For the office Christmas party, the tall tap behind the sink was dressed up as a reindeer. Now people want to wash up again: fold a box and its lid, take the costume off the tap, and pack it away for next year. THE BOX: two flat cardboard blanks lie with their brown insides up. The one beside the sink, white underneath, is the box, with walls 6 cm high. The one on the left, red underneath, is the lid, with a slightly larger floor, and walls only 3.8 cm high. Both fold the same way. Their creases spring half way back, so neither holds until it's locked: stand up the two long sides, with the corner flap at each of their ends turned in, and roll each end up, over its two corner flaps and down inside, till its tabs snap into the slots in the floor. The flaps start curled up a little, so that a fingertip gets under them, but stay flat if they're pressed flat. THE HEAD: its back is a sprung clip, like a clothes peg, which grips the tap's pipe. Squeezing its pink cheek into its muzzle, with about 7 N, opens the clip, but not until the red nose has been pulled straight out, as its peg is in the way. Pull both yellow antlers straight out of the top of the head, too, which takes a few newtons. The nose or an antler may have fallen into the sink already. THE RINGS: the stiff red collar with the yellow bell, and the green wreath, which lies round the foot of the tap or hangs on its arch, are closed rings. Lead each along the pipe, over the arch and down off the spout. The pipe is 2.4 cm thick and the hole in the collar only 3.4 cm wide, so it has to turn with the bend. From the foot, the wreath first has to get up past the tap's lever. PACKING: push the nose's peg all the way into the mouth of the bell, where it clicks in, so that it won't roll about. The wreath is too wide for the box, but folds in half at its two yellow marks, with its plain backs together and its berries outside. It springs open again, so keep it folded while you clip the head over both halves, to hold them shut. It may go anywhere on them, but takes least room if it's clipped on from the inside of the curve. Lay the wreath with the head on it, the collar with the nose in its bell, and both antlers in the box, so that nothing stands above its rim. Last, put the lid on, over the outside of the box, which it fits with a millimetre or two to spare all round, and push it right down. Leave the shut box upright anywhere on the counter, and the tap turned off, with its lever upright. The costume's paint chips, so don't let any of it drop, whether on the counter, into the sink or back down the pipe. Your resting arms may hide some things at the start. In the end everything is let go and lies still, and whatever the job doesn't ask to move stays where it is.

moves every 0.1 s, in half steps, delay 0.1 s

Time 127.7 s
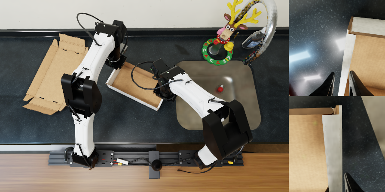C575 R518687303500600500589500455008 L456676339486599495589511456020

R525498519498474500493 L505396513521492476506
R528498524498470500493 L501388515524490474500
R526498532500460500493 L488376508532486472506
R523498539500454500493 L479368494537482471506
R515498538500458500493 L487376485533486470500
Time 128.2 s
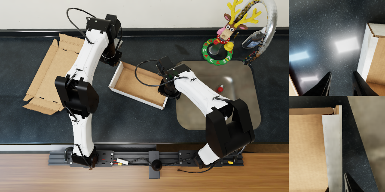C575 R524687306501600500594499466008 L451670340487599499592512461029

R513498544500456500493 L483386474533484470507
R515496548500450500493 L481402465533484470507
R510498543500460502493 L492416470524488472500
R509498547500456502493 L489410465528488471506
R508498551500450500493 L488414459533486470506
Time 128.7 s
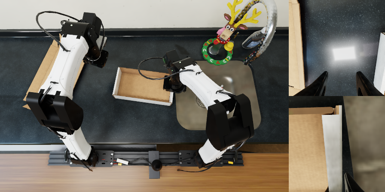C575 R529687312501600500599499487008 L441659335490599510596513475038

R508500559500444500493 L480416441535482470509
R508500559500440500493 L476412438539482471507
R504500558500440502493 L481424435539482471509
R502500558500438502493 L485436434539484471506
R499502557502438502493 L490450431536486473509
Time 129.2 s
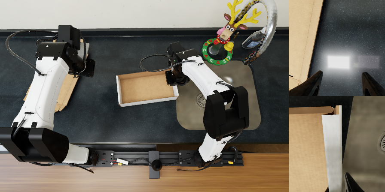C575 R532687322501600499598499520008 L429654322492596526599510493054

R497502555502438500493 L494456431538486473507
R493502552500440500493 L509456455532494476500
R491502553500440500493 L522454482523502478500
R487502552500440500493 L532454503519506479500
R486504548500440500493 L531458506518508481500
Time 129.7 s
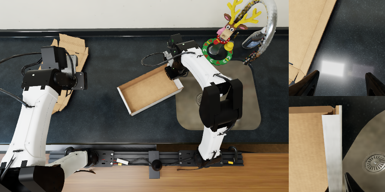C575 R532686329501600499587499548008 L424654312492594534600508503060

R483504545500440500493 L531458506518508481500
R479504543502440500493 L531458506518508483500
R475504540502440500493 L532456504518508483500
R472504537500440500493 L531456506518508483500
R469506532500440500493 L531456506518508483500
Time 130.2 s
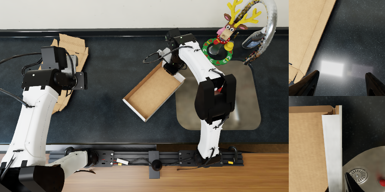C575 R531686336501600500567499574008 L424654312492594534600507504060

R463506531500440500493 L531456506518508483500
R458506524500438500493 L531456506518508483500
R451508521500438500493 L531456506518508483500
R452508515500440500493 L531456506518510483500
R457508512500446500493 L531456506518510483500
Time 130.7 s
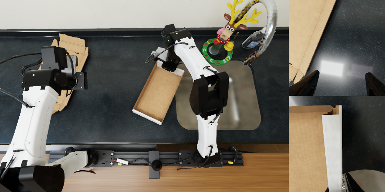C575 R526686341502600500537499593008 L424654312493594534600506504060

R462508508500454500493 L527458506515508485500
R464508507500458500493 L527462506515508485500
R464508505500462500493 L525462505515508487500
R464508505498462500493 L525462505515508487500
R467510503498466500493 L525462505515508487500
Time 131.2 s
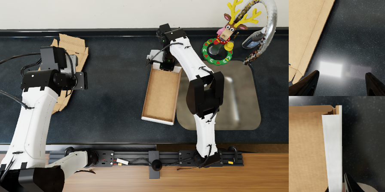C575 R522686341502600501518499598008 L425653312494593535600506504060

R473510505500474500493 L525462505515508487500
R477510503500482502493 L525462505515508487500
R481510504500488502493 L521468506513508488500
R481508502498490502493 L517480508508506489500
R481508502498492502493 L511488508506504493500
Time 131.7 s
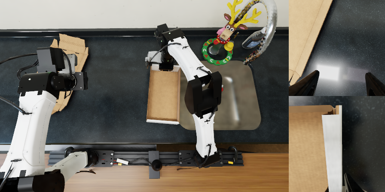C575 R521686341502600500508500600008 L427650312498592539600502502060

R481508504500492502493 L507488507503502495500
R481510504500492502493 L505490505
R481510504500492502493 L503490505
R481510502498492502493 L503490507
R481510502498492500493 L503490507
R481510504500492502493 L503490507
R481510504500492502493 L503490507
R481510502498492502493 L503490507
R481510502498494502493 L501490504
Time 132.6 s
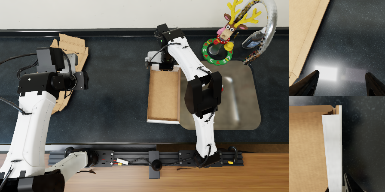C575 R521686341502600500507500600008 L428649313500592540600500501060

R481510504500494502493 L502494502
R481508504500494502493
R481510502498494502493
R481510502498494500493
R481510504500492502493
R481510504500492502493
R481510504500492502493
R481508502498494500493
R481510502498494502493
R481508504500494502493
R481510504500492502493
R481510504500492502493
R481510502498494502493
R482510500498494502493
R481510502500494502493
R481510504500494502493
R482510500498494500493
R482510500498492500493
R481510502498492502493
R481510504500492502493
R481510504500494502493
R481510502498494502493
R482510500498494502493
R481510504500494502493
R481510504500494502514
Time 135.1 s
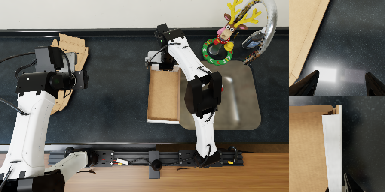C575 R521686341502600500507500600008 L428648313501591541600499501060

R481510502498492502500
R482510500498492500500
R481510502500494502491
R481510504500494502491
R482510500498494500495
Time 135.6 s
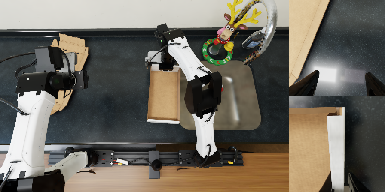C575 R521686341502600500507500600013 L428648313501591541600499501060

R482510500498494500500
R481510502498492502500
R481510504500492502500
R481510504500494502510
R481510502498494502510
R482510500498494500505
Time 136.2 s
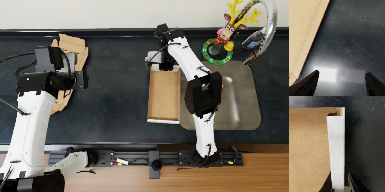C575 R521686341502600500507500600022 L428649313501591541600499501060

R481510504500494502500
R481510504500494502500
R481510502498492502500
R482472500498492502500
R481434502500494502500
R480406510504494503500
R477400514505494503500
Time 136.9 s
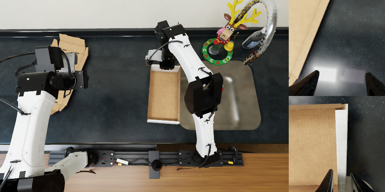C575 R521678340502600498507502600022 L428649313501591541600499501060

R479444514504494503500
R477490514504494503500
R480518506498492500500
R482520500496492499500
R481516502498494500500
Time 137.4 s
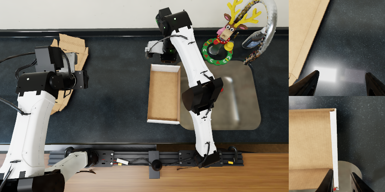C575 R521667342501600501507499600022 L428649313501591541600499501060

R481514502500494502500
R481512502500494502500
R484512499498494500500
R484512499498492500500
R482512498498492500500
R484512499498494500500
R484512499498494500500
R484512499498494500500
R482512498498494500500
R484512499498494502500
R476498526511496504500
R471482551525498507500
R471482553527500508500
R478480557527510506500
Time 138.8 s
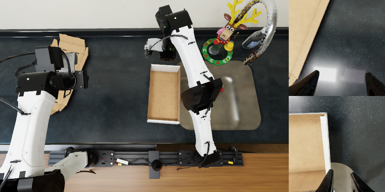C575 R519664348498599511508489599022 L428649313501591541600499501060

R488474559529518506500
R497468565534530505500
R511470557530538504500
R524470544526544501508
R530466535524548503508
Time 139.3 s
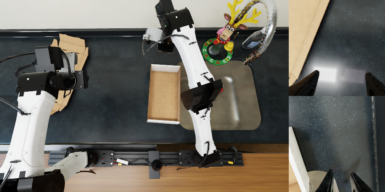C575 R518661358498596529521472594023 L428649313501591541600499501060

R541460527524550503509
R545450528528552504506
R550446525529554506509
R551448521529554506506
R550452516529554508508
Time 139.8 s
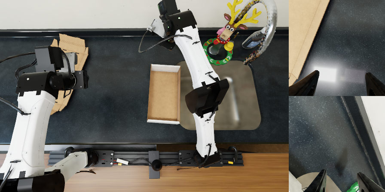C575 R524658364507591542547460579038 L428649313501591541600499501060

R550454514529554508506
R551454512529552510509
R551454510531552510506
R554454507532552511508
R554452505532552511506
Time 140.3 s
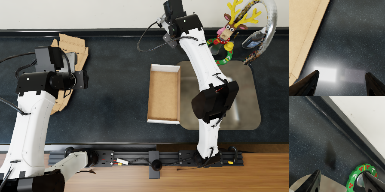C575 R533654367518583552569452553052 L428649313501591541600499501060

R553452501532552513509
R553452501534550513506
R554452497536550514508
R554452495536550514506
R555452491536548514509
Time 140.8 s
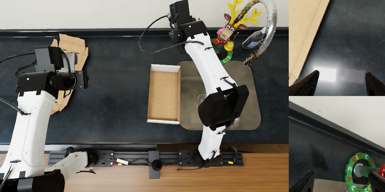C575 R541650368529574560584450521065 L428649313501591541600499501060

R553454489538548516506
R554456485538548516508
R555456483538548516506
R553456480540546516509
R553456478540546516506
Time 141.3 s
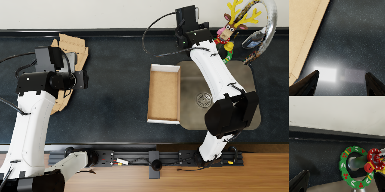C575 R550646366540564565589457488078 L428649313501591541600499501060

R554458474540544516509
R552458474541544517506
R553462470541544517505
R553464470541544517500
R557466469543542517500
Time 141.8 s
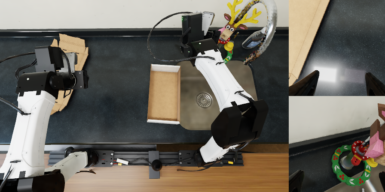C575 R560642361552553567585474455090 L428649313501591541600499501060

R557468473541540517500
R543472478532530513500
R537478489525524509500
R532484494521518506500
R533486499517516506500
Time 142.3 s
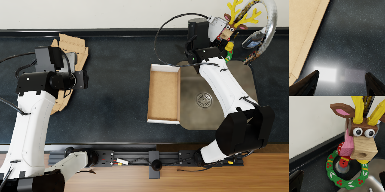C575 R567641358559545567578490438090 L428649313501591541600499501060

R531486498516514503500
R527482499516512503500
R523486499514512503500
R523486499512510502500
R522486501512510502500
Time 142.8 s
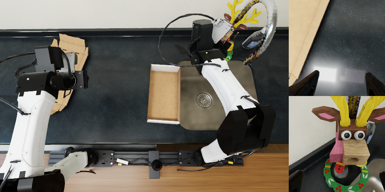C575 R572642358562542566574496433090 L428649313501591541600499501060

R516488499510508502500
R511486498508506502500
R506486499506506499500
R506484499506506499500
R506484499506504499500
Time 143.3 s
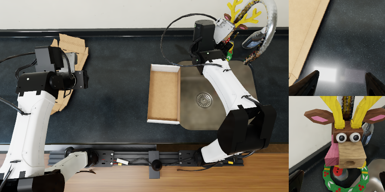C575 R573642358563542566573498432090 L428649313501591541600499501060

R506486499506504499500
R504486499504504499500
R504484499
R504484499504504499500
R504484499504504499500
R506484499504504499500
R506484499504504499500
R504484499504504499500
R504484499504504499500
R504484499504504501500
R504484499504504499500
R504484501504504499500
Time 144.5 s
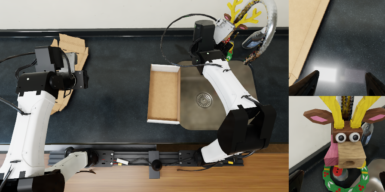C575 R573642358563542566573498431090 L428649313501591541600499501060

R506482501506504499500
R504482501506504499500
R504484501506504499500
R504484501506504499500
R504484501504504499500
R504484499
R504484501504504499500
R504484501504504499500
R504484501504504499500
R504484501504504499500
R504484501504504499500
R504484501
R502486502
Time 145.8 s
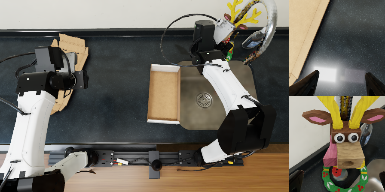C575 R574642358564541565572498431090 L428649313501591541600499501060

R502486502
R502486502
R500486502
R499486504
R499486504
R499486504
R499486504
R499486504
R499486504
R516492510506494501500
R530498514505488503500
R529506510502486502500
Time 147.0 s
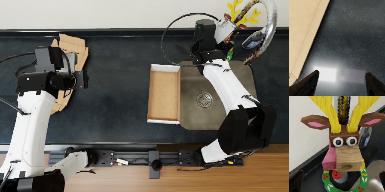C575 R576640359564539566571501430090 L428649313501591541600499501060

R519524508494486499500
R505532513492486498500
R505534515490486498500
R504538511488488500500
R502542513488490500500
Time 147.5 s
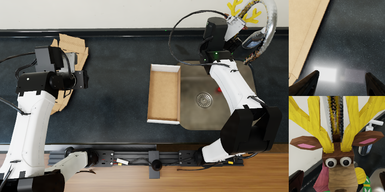C575 R581638361562536569573505432090 L428649313501591541600499501060

R501544516490492500500
R502546519490492498500
R505546524490492498500
R505548524488492498500
R502542521490492498500
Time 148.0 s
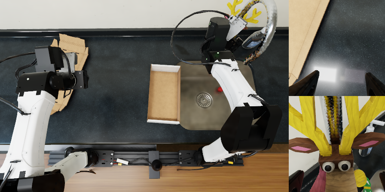C575 R583640362562537569573504432090 L428649313501591541600499501060

R498534518492492498500
R495526515492492498500
R495528515492492498500
R495526515492492500500
R495528513492494500500
R495526513494494499500
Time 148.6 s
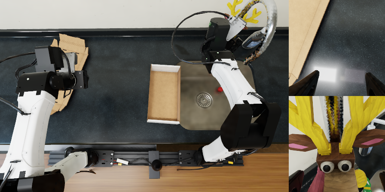C575 R583641363561537569574504433090 L428649313501591541600499501060

R495528513492494498500
R495528513492494498500
R495528513492494498500
R495528513492494498500
R495528513492494498500
R495528513492494498500
R495528513492494500500
R496524511494494501500
R496512507
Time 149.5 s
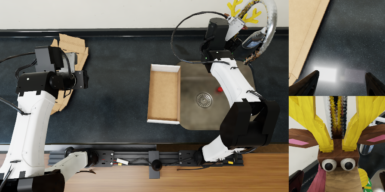C575 R583644364561539569575502434090 L428649313501591541600499501060

R499506506
R499506504
R499506504
R499506504
R499506504
R499506504
R499506504
R500504502
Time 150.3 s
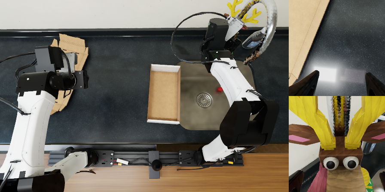C575 R583644364560539570575502434090 L428649313501591541600499501060

hold
hold
hold
R502498498500500500494
R505500497500500500494
R507500495500500498488
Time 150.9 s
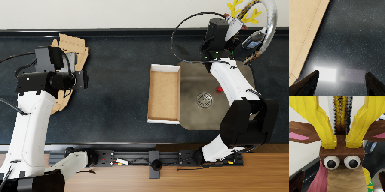C575 R583644364559540570576501435086 L428649313501591541600499501060

R508500491500500498488
R506504489498500500488
R507508485498500500488
R503508484498500500488
R501508484496500499488
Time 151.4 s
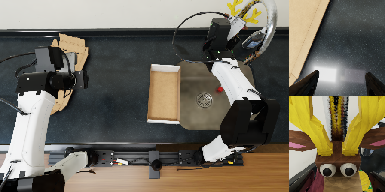C575 R585643365560538570576502435064 L428649313501591541600499501060

R499510484496500501488
R502510482496502499488
R504508482496502499488
R502508482496502499488
R497506485496500499488
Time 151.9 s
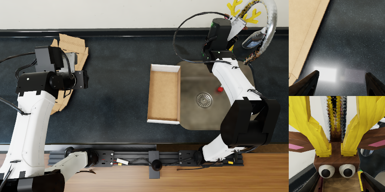C575 R585644365560538570576502435044 L428649313501591541600499501060

R495506487498498500488
R495506487498498500494
R495506487498498502494
R495502487498500500494
R495502487498500500504
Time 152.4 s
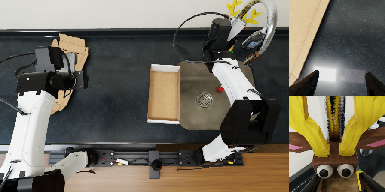C575 R585644365560539570576502435042 L428649313501591541600499501060

R497502487
R495502487
R495500487
R495502487
R497502487
R485500474
R475500464
R472498457
R475482462
R477468465506502499500
R477468465508502502500
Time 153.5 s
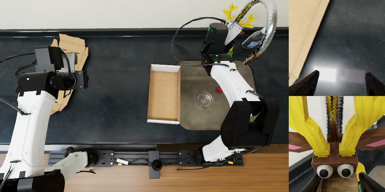C575 R583647361559541569576499435042 L428649313501591541600499501060

R475474462506502501500
R477476463506504501500
R479478463506504501500
R481478463506506501500
R483478466506506501500
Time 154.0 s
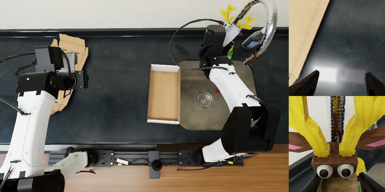C575 R580647359558541570577499436042 L428649313501591541600499501060

R488478469506506501500
R492478472506504501500
R493480474506504499500
R493480476506504499500
R492480478506504499500
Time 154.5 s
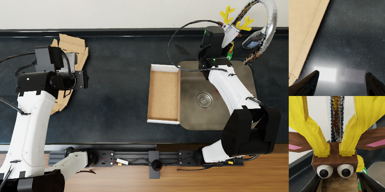C575 R579647357559542570577499436042 L428649313501591541600499501060

R492478478506504499500
R492478478506504499500
R492476478506504499500
R492478478506504499500
R492476478506504499500
R492476478506504499500
R492476480506504499500
R492476480506504499500
R492476480506504501500
R492476480506504501500
R492476480508504500500
R492474480508504500500
R492476480508504500500
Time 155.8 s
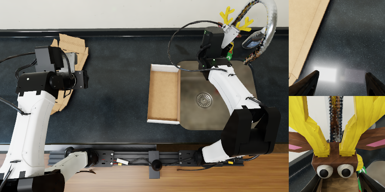C575 R580647357559542569577499436042 L428649313501591541600499501060

R492476480506504501500
R492476480506504501500
R492476480508504500500
R491474482508504500500
R492474480508504500500
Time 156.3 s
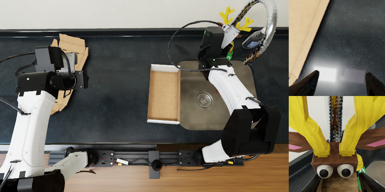C575 R580647357559542569576499436042 L428649313501591541600499501060

R492476480508504500500
R492476480508504500500
R492476480506504501500
R492478480506504501500
R492476480506504501500
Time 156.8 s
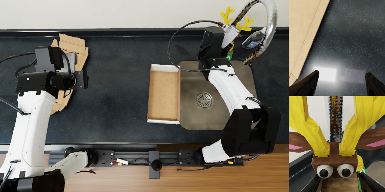C575 R580647357559542569576499435042 L428649313501591541600499501060

R491474482508504500500
R491474482508504500500
R491474482508504500500
R471470482506488499500 L517498508502516498500
R451464480503474496500 L536496514505532495500
R438452485501460494500 L553494519507544493500
R433442497502452490500 L561492523508552489500
